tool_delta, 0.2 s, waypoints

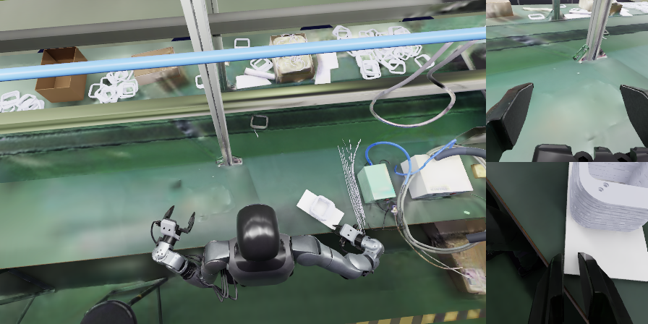R 377 1094 94, -61 64 46, 53 -10 84, 12. L -246 956 146, 30 24 92, 95 -5 -30, 82. Camera 1108, -1 94 34, 100 1 0

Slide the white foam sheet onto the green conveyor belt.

R506506502499499505488
